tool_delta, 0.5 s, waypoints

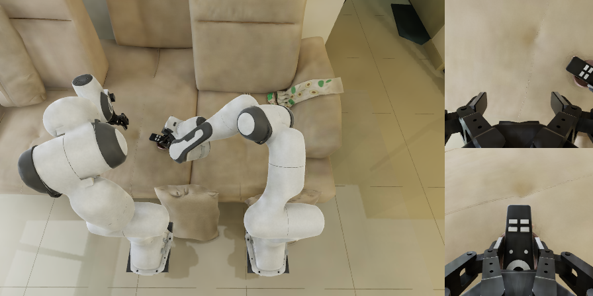R -274 1139 655, -64 74 20, 31 1 95, 39. L -475 1011 629, 0 100 0, 98 0 20, 85. Camera 1194, 2 88 47, 100 -2 0

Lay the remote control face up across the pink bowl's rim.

R514505516499504499461 L499500500502500499501
